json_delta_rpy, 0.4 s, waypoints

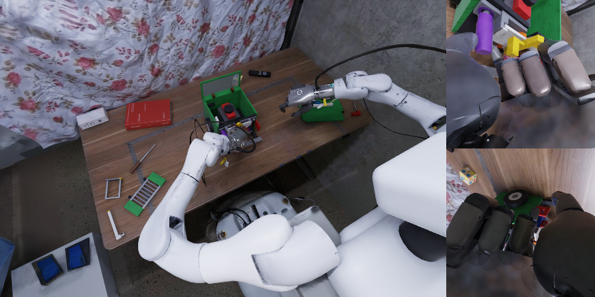R 478 -220 183, 28 -11 -95, -79 -59 -16, 28, tips -63 -143 232, -62 -180 230, -25 -142 141, -5 -144 132, 11 -151 128. L 519 79 119, 86 3 -50, -5 -99 -14, 18, tips -67 150 214, -70 182 219, -35 149 126, -22 154 116, -3 163 109. Camera 30 341 963, 46 -23 -86, -45 -89 0

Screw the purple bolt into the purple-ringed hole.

{"right": {"position": {"x": -14.1, "y": -63.4, "z": 0.5}, "rotation": {"roll": 4.2, "pitch": 9.1, "yaw": -13.7}, "grip": 0.32, "thumb": {"thumb_x": 0.5, "thumb_y": -0.8, "thumb_z": -0.2}, "index": {"index_x": 0.1, "index_y": 0.3, "index_z": -0.1}, "little": {"little_x": 0.0, "little_y": -0.1, "little_z": -0.1}}, "left": {"position": {"x": -0.5, "y": -0.9, "z": -1.9}, "rotation": {"roll": 0.0, "pitch": 0.1, "yaw": 0.0}, "grip": 0.00, "thumb": {"thumb_x": -0.3, "thumb_y": -0.5, "thumb_z": 0.2}}}
